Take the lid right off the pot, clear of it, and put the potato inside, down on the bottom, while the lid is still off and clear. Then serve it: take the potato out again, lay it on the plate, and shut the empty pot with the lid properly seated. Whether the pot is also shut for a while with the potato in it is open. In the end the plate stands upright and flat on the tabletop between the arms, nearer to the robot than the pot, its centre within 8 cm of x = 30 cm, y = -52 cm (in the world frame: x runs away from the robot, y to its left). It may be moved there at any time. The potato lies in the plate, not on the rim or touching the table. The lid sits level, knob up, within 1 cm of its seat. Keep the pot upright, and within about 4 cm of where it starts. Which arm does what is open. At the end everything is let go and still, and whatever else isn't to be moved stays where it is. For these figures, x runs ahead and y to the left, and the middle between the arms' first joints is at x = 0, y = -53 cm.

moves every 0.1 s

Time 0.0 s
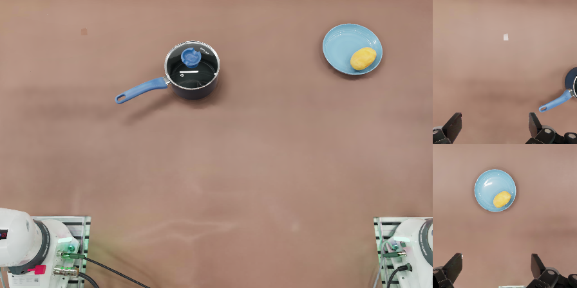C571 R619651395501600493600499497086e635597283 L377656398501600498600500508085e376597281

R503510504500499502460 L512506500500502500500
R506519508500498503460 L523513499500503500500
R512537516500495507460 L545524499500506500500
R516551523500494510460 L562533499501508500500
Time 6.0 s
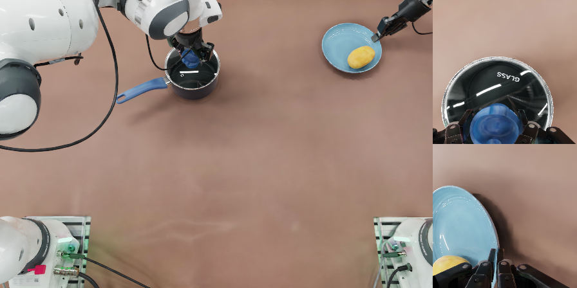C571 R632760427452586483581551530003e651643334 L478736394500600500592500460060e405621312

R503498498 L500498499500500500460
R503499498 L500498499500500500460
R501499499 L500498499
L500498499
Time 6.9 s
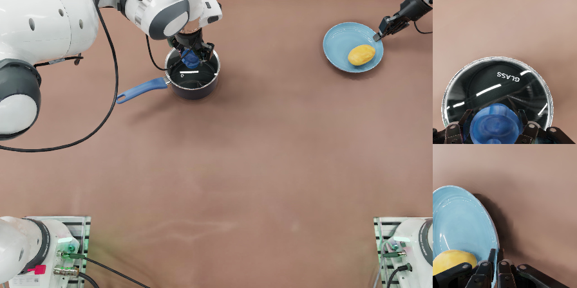C571 R633758427453587483581550530003e650641333 L478736394500600500592500460060e405621312

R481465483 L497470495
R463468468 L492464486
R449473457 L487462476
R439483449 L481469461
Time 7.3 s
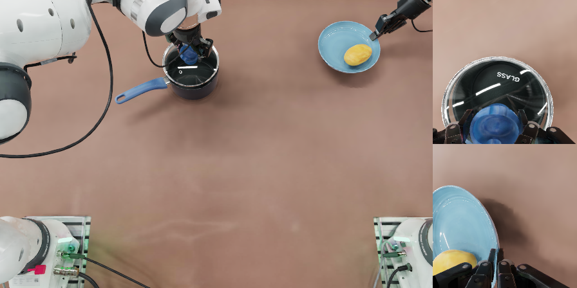C571 R624750420453587483581550532003e647631328 L477729393499600502591502459060e403616308

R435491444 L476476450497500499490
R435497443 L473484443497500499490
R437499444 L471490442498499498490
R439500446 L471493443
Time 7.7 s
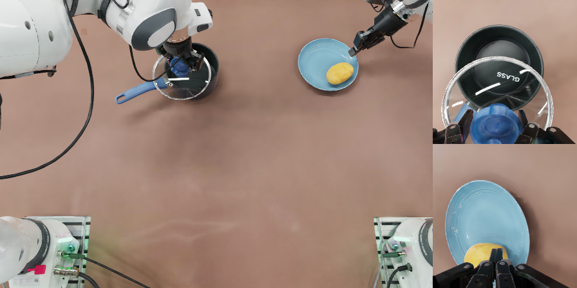C571 R604750404453586482580550532000e640620320 L471725378498600501591502459060e399608297

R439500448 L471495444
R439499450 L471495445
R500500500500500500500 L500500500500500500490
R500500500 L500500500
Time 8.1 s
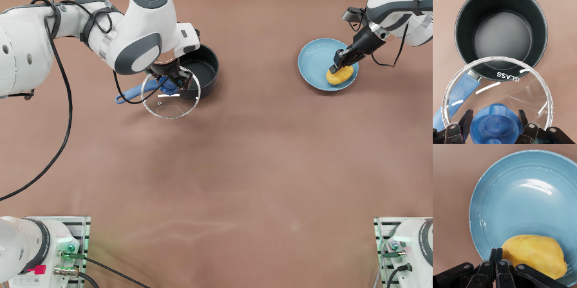C571 R590751392453587482580550532000e635615315 L464726366498600501591502460060e395602288

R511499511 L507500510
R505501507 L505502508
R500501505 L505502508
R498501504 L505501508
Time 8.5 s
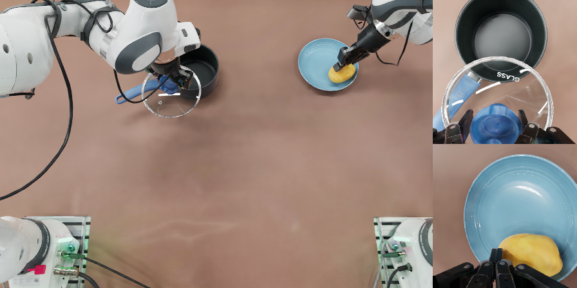C571 R593750393453587483581550531000e636615315 L464726367498600501592502460060e395602288

R498501504 L505501508
R498501504 L505501508
R501492506 L500500498
R503482508 L495500486
R515476521499495501500 L484500464
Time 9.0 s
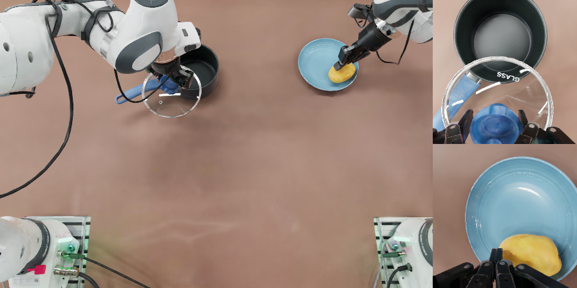C571 R593749394453586483581550531000e637615315 L465726366498600500591502459060e394602288

R525473533499491500500 L473499445
R536480547499487500527 L463503429
R543493558499485500527 L456506419
R543508562499484500526 L459522429
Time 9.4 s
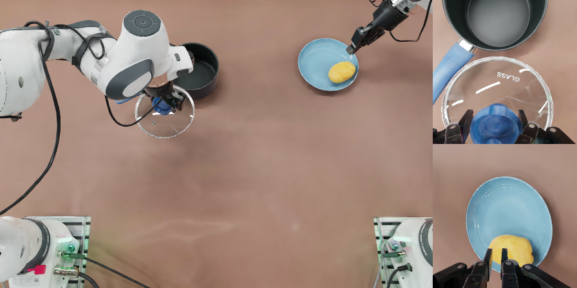C571 R602740403454586478577551539012e640617317 L460730353497600499591502459060e392599281

R540520562499484500514 L464538442
R528532553498487500500 L475546462
R518537543498491499500 L485550477
R506536528499494499500 L493542488
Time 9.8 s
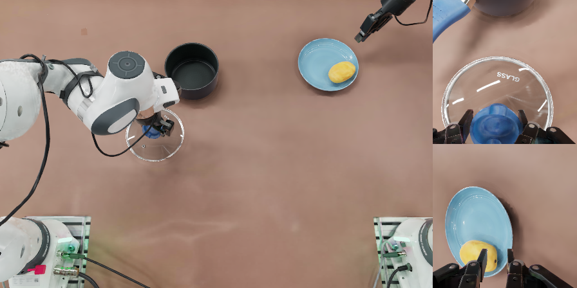C571 R612746417456586472571552548026e644632329 L451744339498600501591502459060e391598277

R499531515499496498500 L498535495
R497519507499497498500 L499523499
R497509505500497498500 L497513501
R497503505500498497500 L497504502
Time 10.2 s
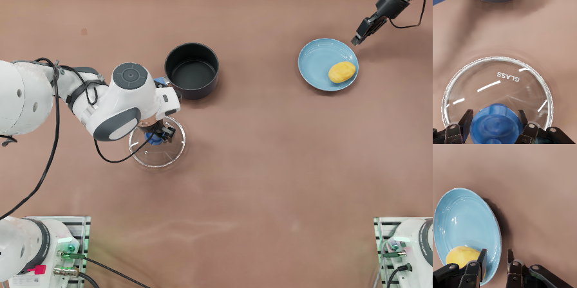C571 R612752419456585471570553549026e644638332 L451751337498600500591501459060e393600283

R498501505500498497500 L497499503
R499502504500498497500 L497498503
R499503503500498497500 L497498502
R499503503 L497499501
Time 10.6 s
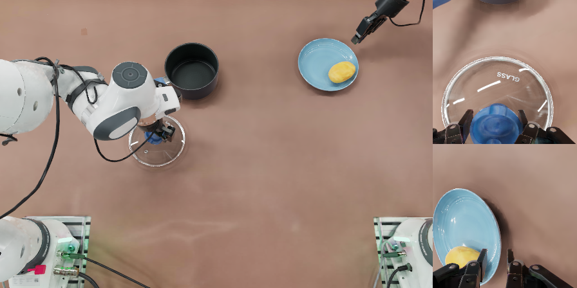C571 R612751420458586471569551551026e643638332 L451751338498600500591501459060e394600283

R499503502 L498499500
R499503502 L499499499
R500503501 L500499498
R501502501 L500499498
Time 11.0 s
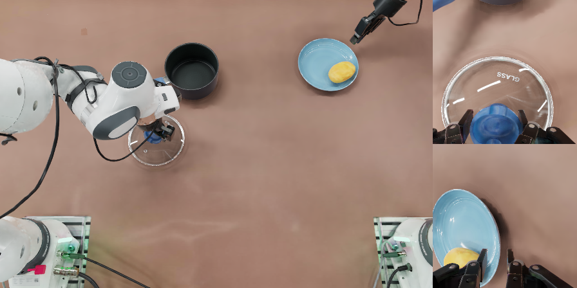C571 R612752420459586470570551551026e643639333 L451751338498600500591502460060e393600283

L500499498
L499499499
L498499499
L498499499
L498499499
L498499499
L498499499
L498499499
L499498500
L499498500
L499498500
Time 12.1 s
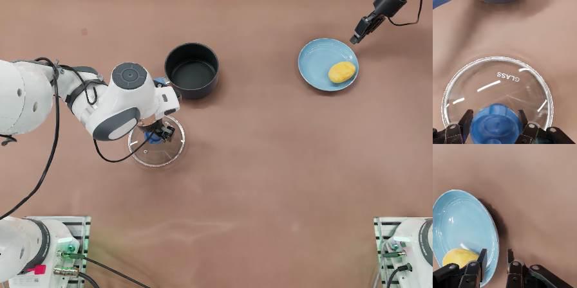C571 R612752420459586470570551550026e643639333 L451751338498600501591502460060e394600283

hold
hold
hold
hold
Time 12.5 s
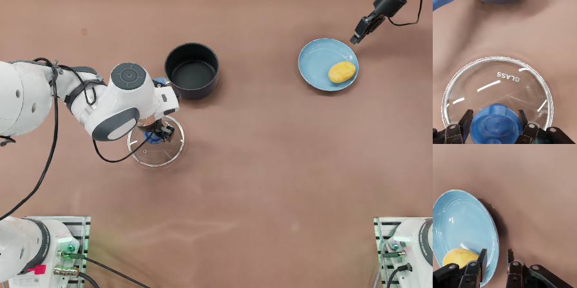C571 R612752420459586470570551550026e643639333 L451751338498600501591502460060e393600282

hold
R496505495 L501506500
R492511492500501500500 L501512501
R489518489 L502517501
R487523489 L503521502
R487522492 L505522501
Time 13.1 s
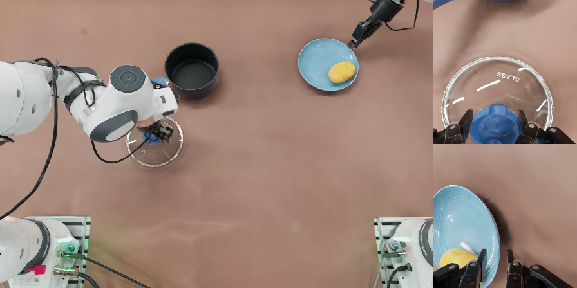C571 R610756417460586469570551550026e642639333 L449752338498600502591503459060e393600283

R488519495 L506523501
R491513498 L507520500498500499525
R493508501502502501500 L507517501498500499525
R494506503502502501500 L507514501498500500525
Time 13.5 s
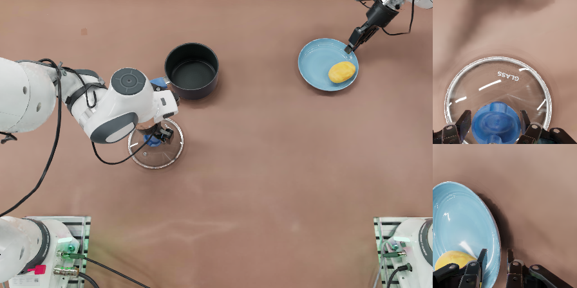C571 R609759416460586469571551550026e641639333 L449755338498600502591502460065e394601285

R495505503502502501500 L507512502498500500520
R495504503502502501500 L506512502498500500508
R495504503502502501500 L506512501
R494504502502502502474 L506512501
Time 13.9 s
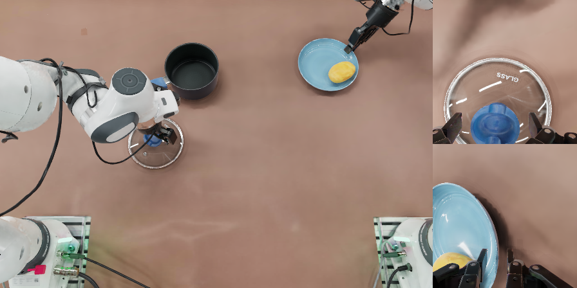C571 R609760416460587470571550550026e641639333 L450755338498600502591502459085e395601287

R494502501501501502474 L505511501
R495500500500501502474 L504508501
R497499500500501502489 L502504501
R499499501
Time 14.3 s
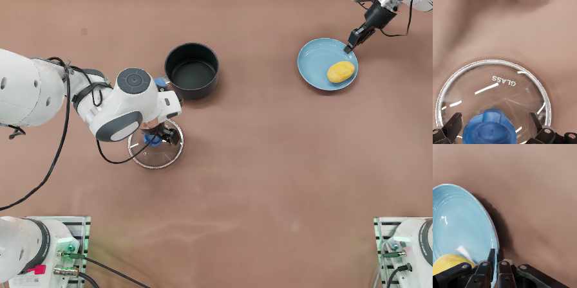C571 R608760416459587471571550549004e641639333 L451759338498600500591501460085e396603290

L499497500
L499496499
L498496499
L498496499
L498496499
L498496499
R500492500 L498494499
R499484499 L498492499
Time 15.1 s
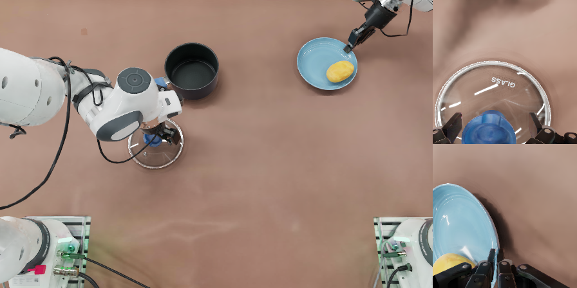C571 R608760417458586471571551549004e641639333 L452758339499600500591501460085e396603290

R488480489 L498489498
R476476479 L497488497
R461478464 L496486496
R451481453 L495484494
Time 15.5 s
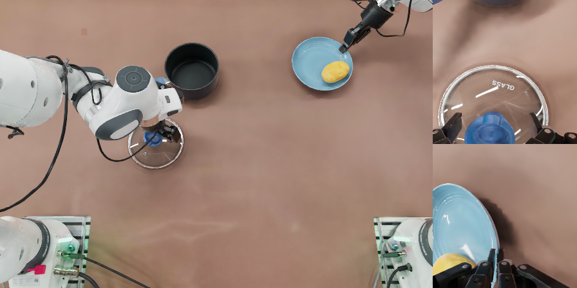C571 R600756413456585472569552550004e640635331 L452756340499600502591502459085e396602288

R445487446 L495482493
R443490442499500497497 L494480492
R444492442499501496497 L494479492
R446493443499501497497 L493478492
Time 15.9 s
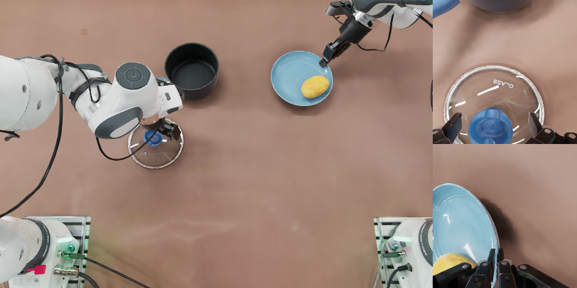C571 R584756401457585471569552550004e635627326 L453752340498600503592502460085e394601285

R448492445500501497497 L493479492
R449492446 L493479492
R449492447500501497497 L493481492
R448492447 L493482492
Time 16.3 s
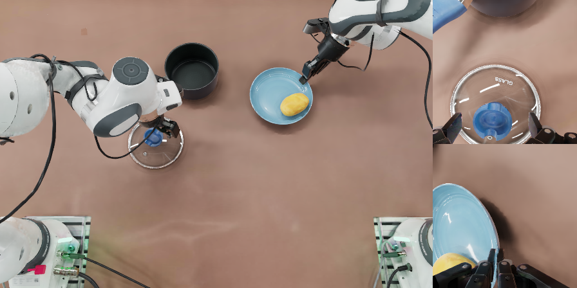C571 R567756386457586471569552551004e629621321 L453746340498600503592503461085e393599280

R447492448 L493483492
R446492449 L493484492497501500500
R446492450 L493485493497501500500
R446492451 L493486493497501500500
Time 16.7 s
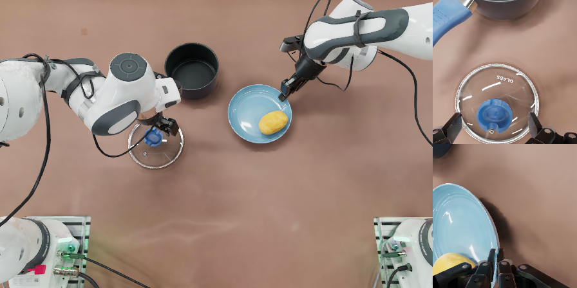C571 R547756369458586470569551550004e622618316 L452742340498600503592503461085e391597276

R447492452 L494488493497501499500
R447492453 L494489492497502499500
R453492457 L495490492497502499500
R457492462 L494491492497502500500
